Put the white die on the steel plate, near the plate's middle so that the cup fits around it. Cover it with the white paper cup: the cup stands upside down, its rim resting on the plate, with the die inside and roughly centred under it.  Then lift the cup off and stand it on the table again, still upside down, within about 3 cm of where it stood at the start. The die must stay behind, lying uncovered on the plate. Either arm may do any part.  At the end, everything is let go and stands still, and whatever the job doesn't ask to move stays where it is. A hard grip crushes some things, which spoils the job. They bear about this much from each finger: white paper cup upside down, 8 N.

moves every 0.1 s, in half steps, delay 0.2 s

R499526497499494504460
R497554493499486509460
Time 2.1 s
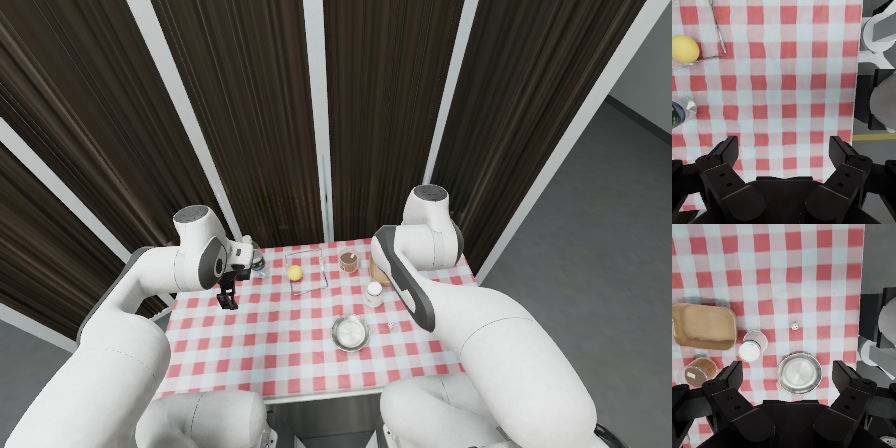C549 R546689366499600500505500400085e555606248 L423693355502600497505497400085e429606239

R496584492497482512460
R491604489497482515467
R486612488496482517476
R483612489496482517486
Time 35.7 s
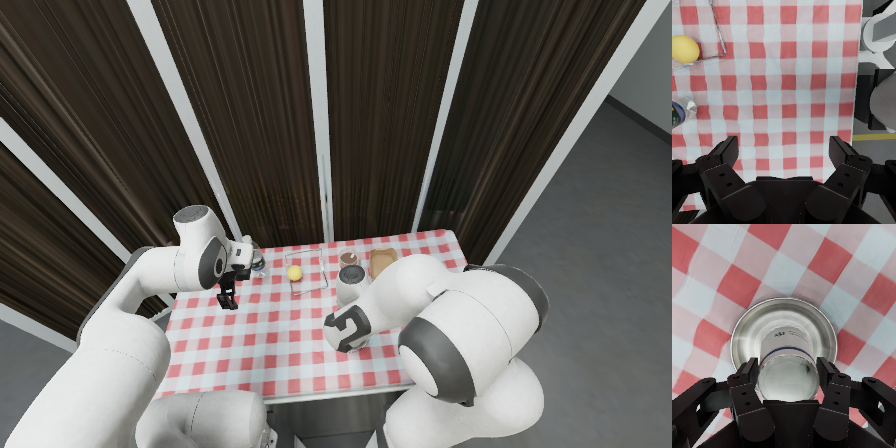C549 R507749353500600500558500418056e545598292 L423693355502600497505497400085e429606239

R497512501
R497508501
R500500500
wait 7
R500472500
R500442500
R514408519
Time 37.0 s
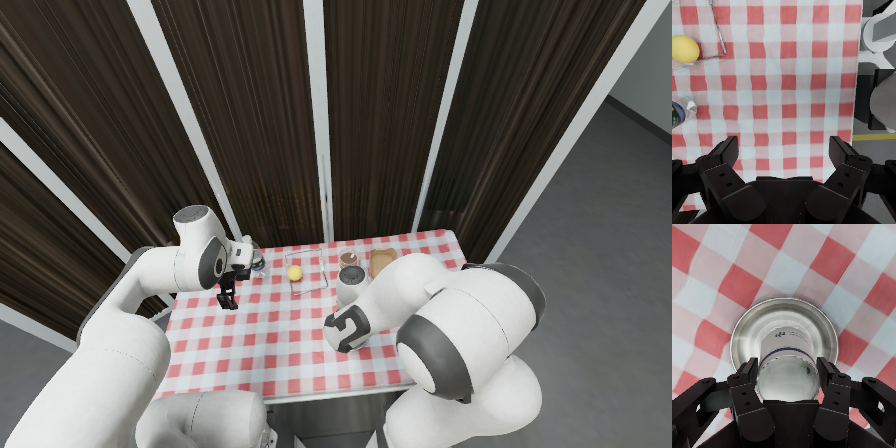C549 R506750354500600500558500418056e546598292 L423693355502600497505497400085e429606239

R527378539
R544396561
R557426572
R565460575
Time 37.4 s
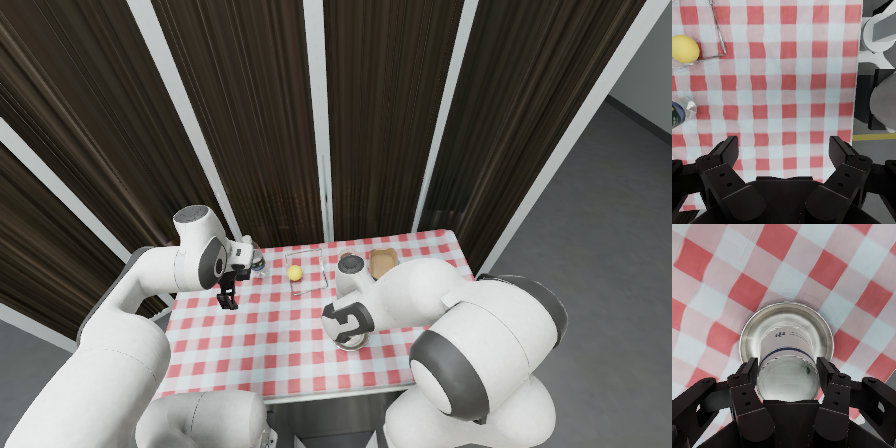C549 R508738358500600499557499418056e549598286 L423693355502600497505497400085e429606239

R555484554
R551494556
R551498563
R555500576
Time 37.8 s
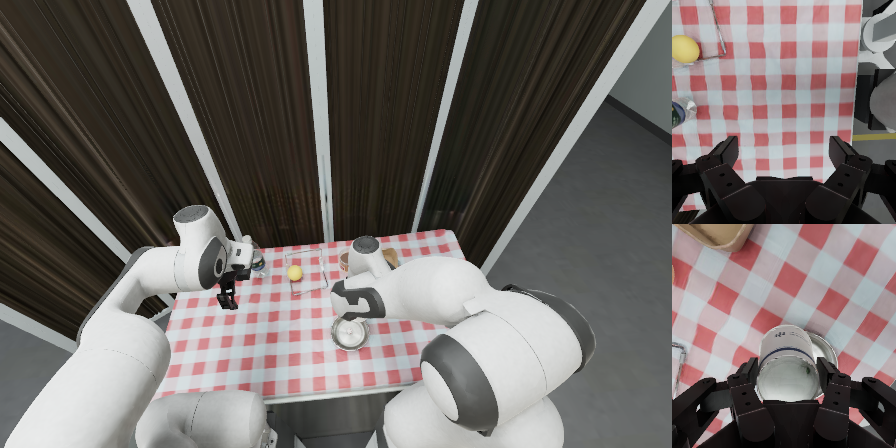C549 R516734368498600500556501417056e552598284 L423693355502600497505497400085e429606239

R547500563
R549514564
R549526567498496496500
R550532569499496497500
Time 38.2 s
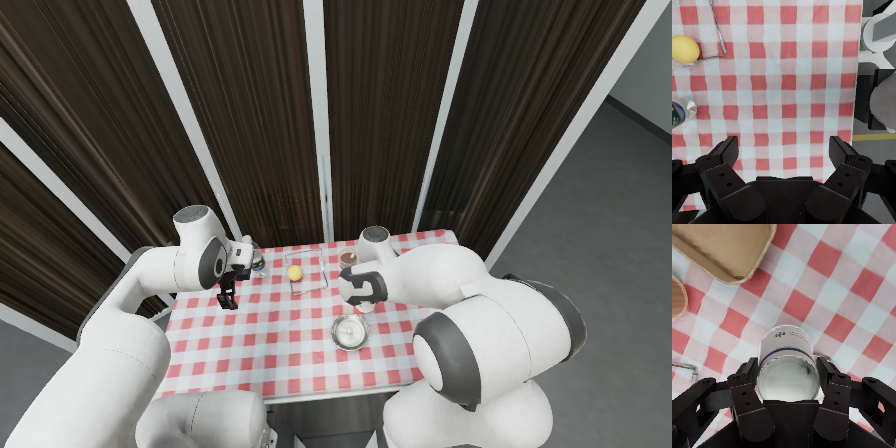C549 R522734377498600500556501417056e551598290 L423693355502600497505497400085e429606239

R539528557
R525538541
R510542524
R503544517
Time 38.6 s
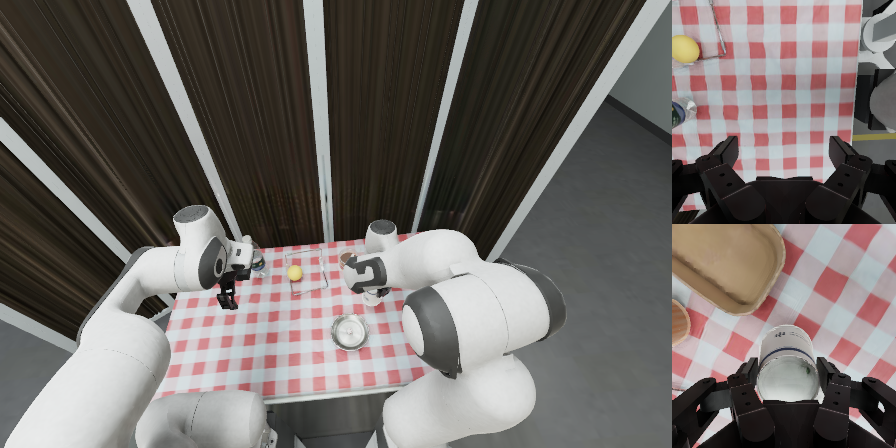C549 R529738384499600499557499418056e549599299 L423693355502600497505497400085e429606239

R501540513
R499534512
R499526512
R498520513
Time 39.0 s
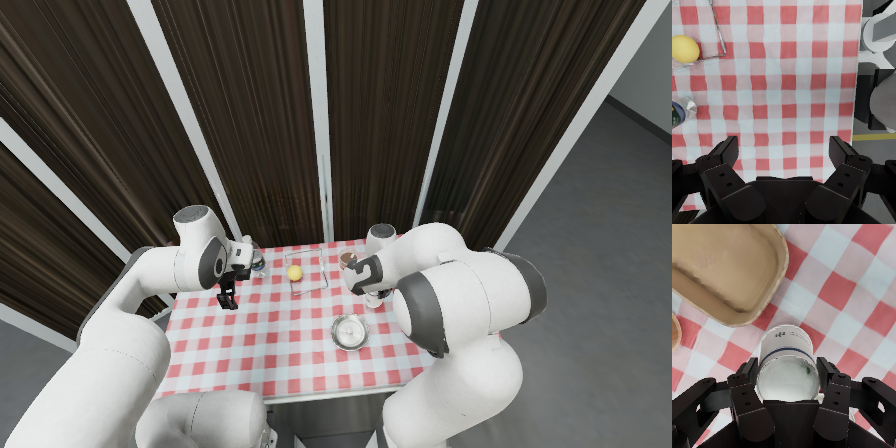C549 R529745385500600498557499418056e547601305 L423693355502600497505497400085e429606239

R497516512
R497516512
R497516512
R498512511
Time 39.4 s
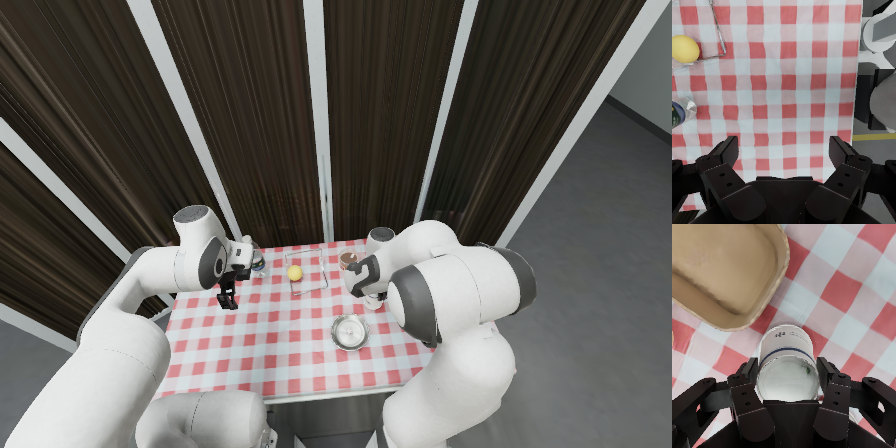C549 R530748385500600498557498418056e546602308 L423693355502600497505497400085e429606239

R496506509
R496500509
R495498511
R495498511
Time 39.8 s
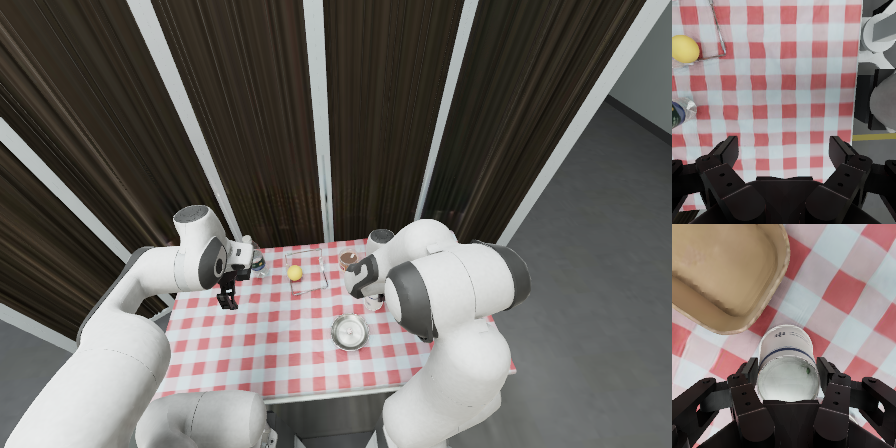C549 R530750385500600498557498418056e545602310 L423693355502600497505497400085e429606239

R496498509
R496498507
R497498505
R496498502
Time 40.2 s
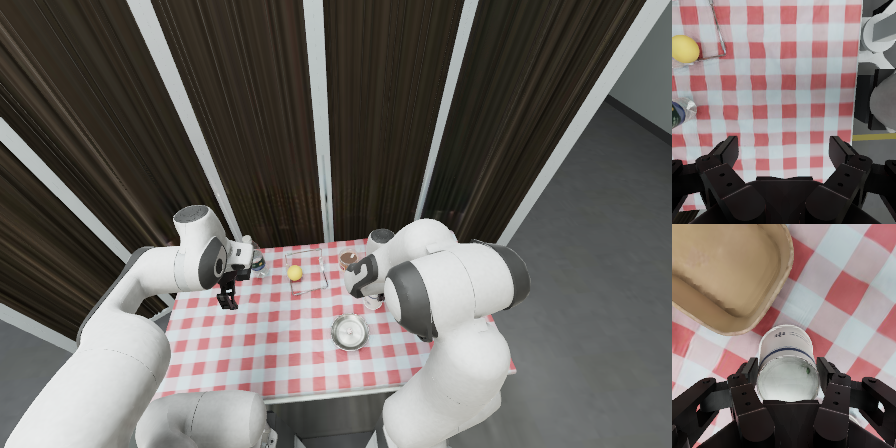C549 R529750386500600499558500418056e545603310 L423693355502600497505497400085e429606239

hold
hold
hold
hold
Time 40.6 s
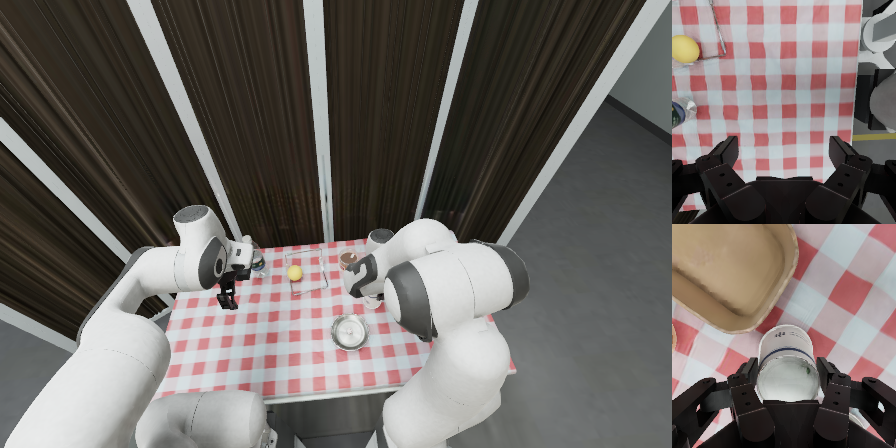C549 R529750386499600500558500418056e545603310 L423693355502600497505497400085e429606239

hold
hold
hold
hold
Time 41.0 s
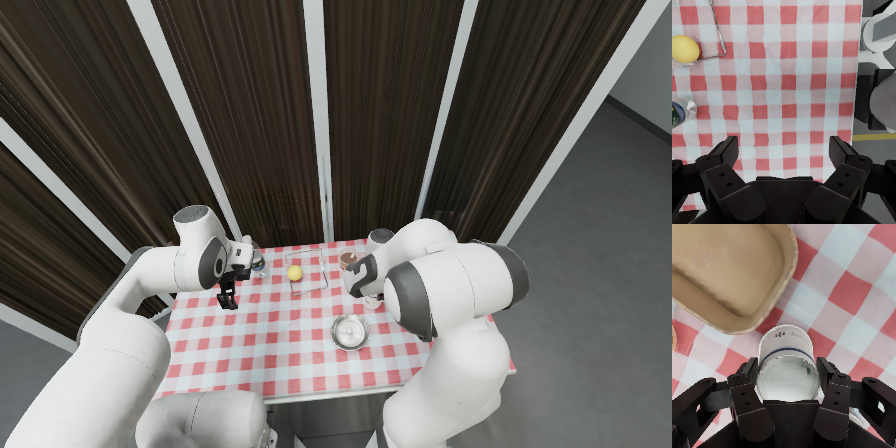C549 R529750386499600500558500418056e545603310 L423693355502600497505497400085e429606239

R501498498500500500524
R501498498500500500524
R501496498500500500522
R501494498500500500513
R501456498
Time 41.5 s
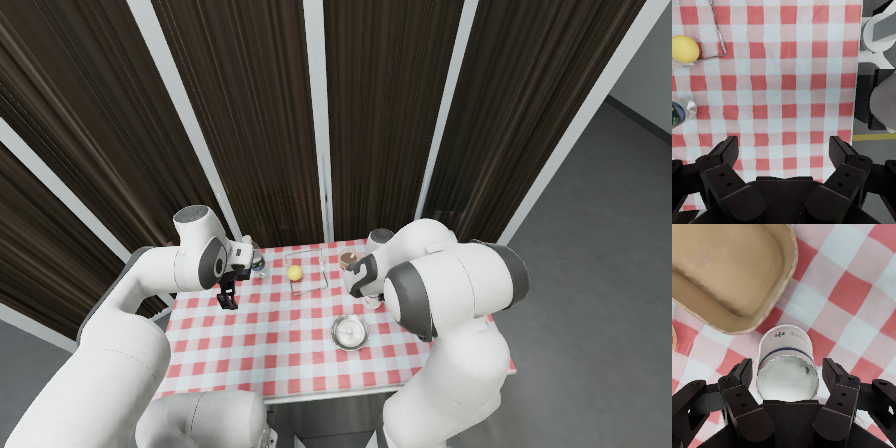C549 R529750386499600500558500418076e545602310 L423693355502600497505497400085e429606239

R501420498
R502374497
R503340492
R507368490
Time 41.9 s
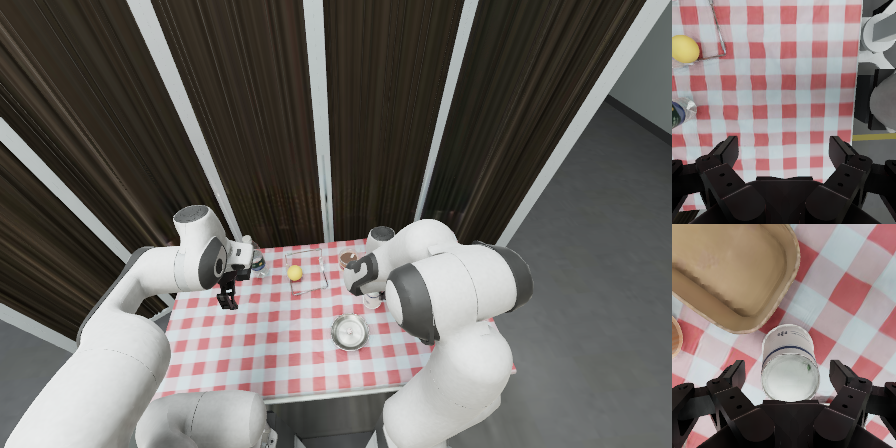C549 R528744388499600500558501418080e547601305 L423693355502600497505497400085e429606239

R510410485
R515458481499502494500
R518488481497502491500
R518500481497502491500
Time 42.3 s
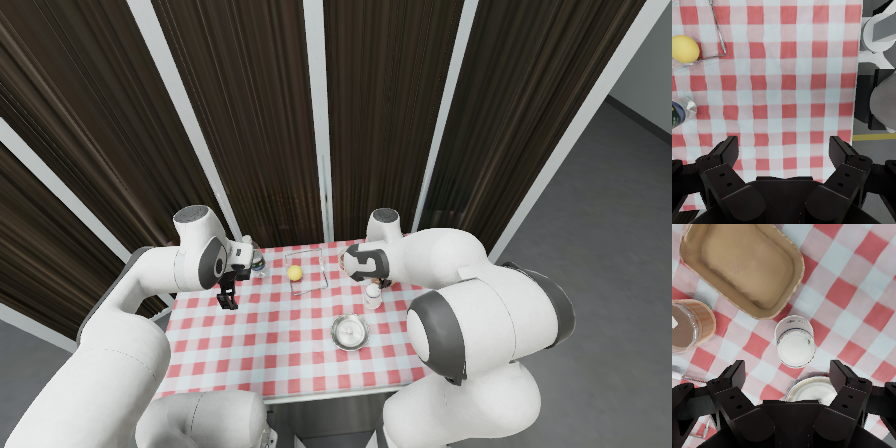C549 R527728389496600502559504419080e551598294 L423693355502600497505497400085e429606239

R517502482496502492500
R513498487499502494500
R510496492
R508494496
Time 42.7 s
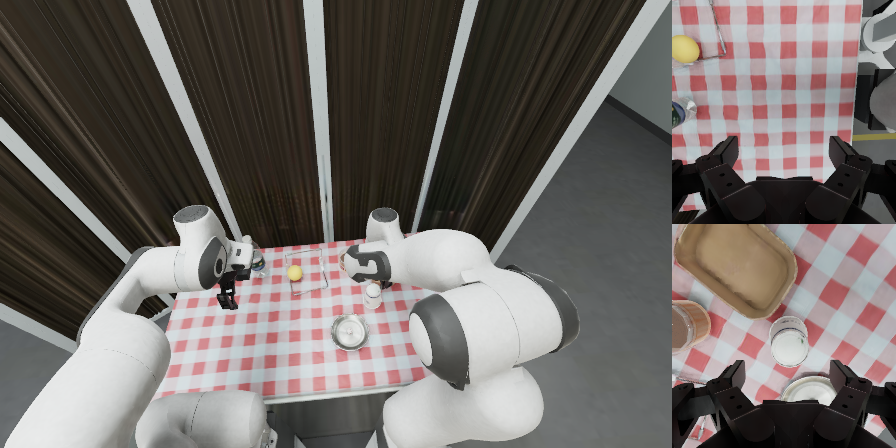C549 R528729387499600500558500419080e551598293 L423693355502600497505497400085e429606239

R504492498
R501494498
R500496500
hold
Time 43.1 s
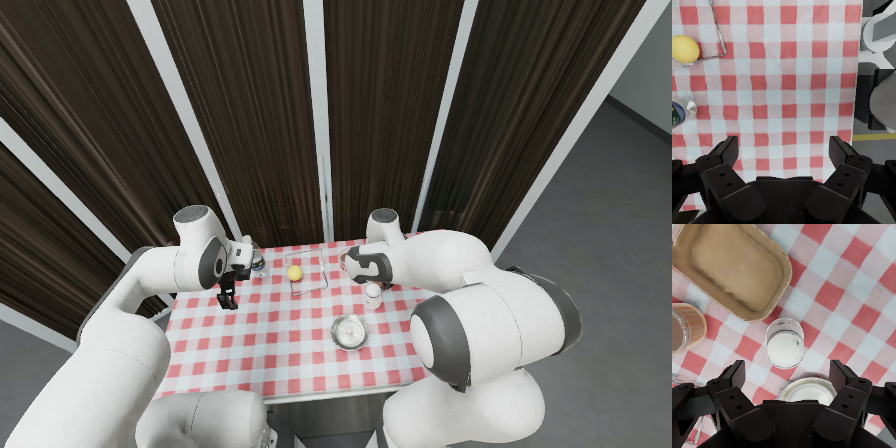C549 R529728386500600500558500418080e552598292 L423693355502600497505497400085e429606239

hold
hold
hold
hold
hold
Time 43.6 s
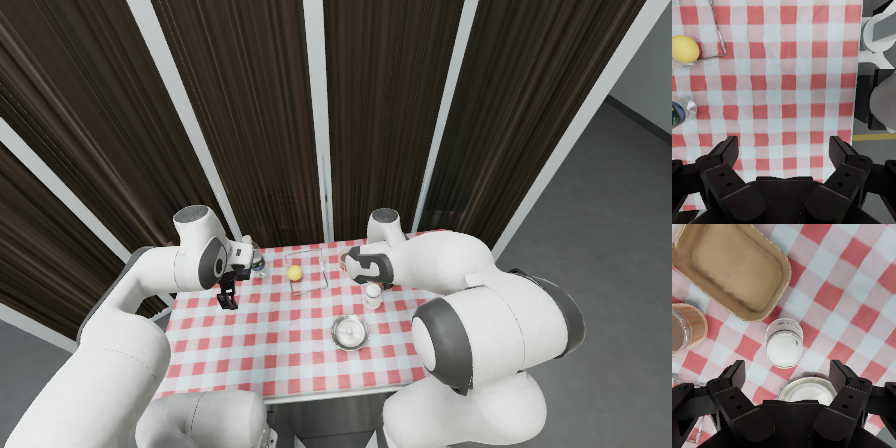C549 R529728386500600500558500418080e552598292 L423693355502600497505497400085e429606239

hold
hold
hold
hold
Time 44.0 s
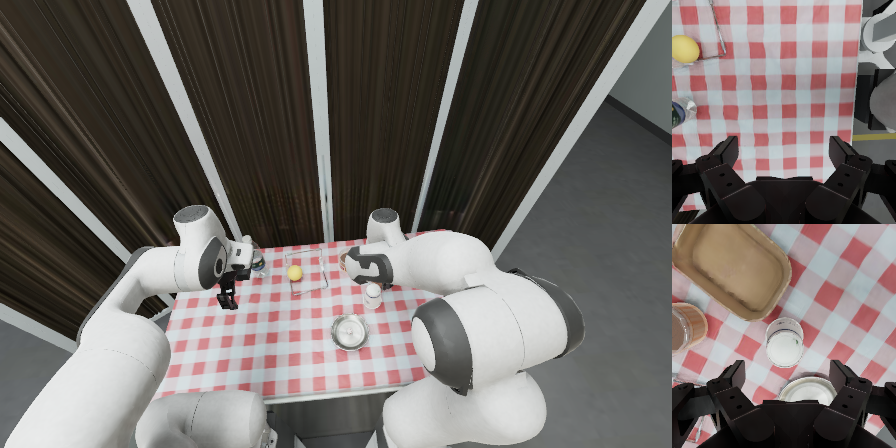C549 R529728386500600500558500419080e552598292 L423693355502600497505497400085e429606239

hold
hold
hold
hold
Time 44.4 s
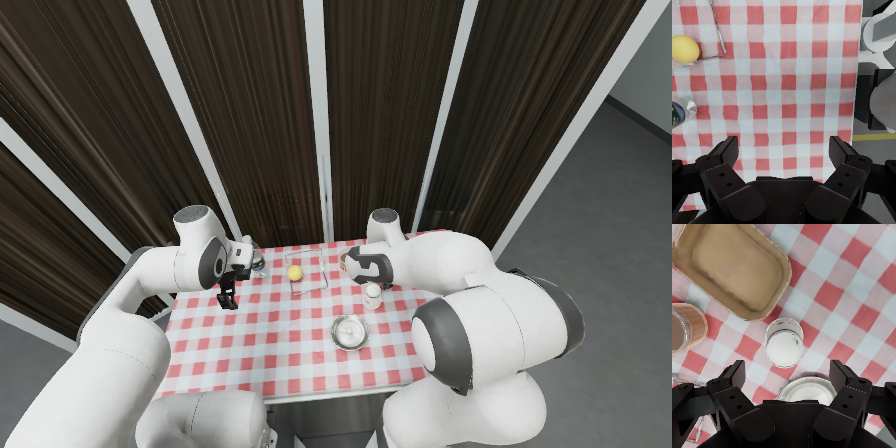C549 R529728386500600500558500419080e552598292 L423693355502600497505497400085e429606239

done
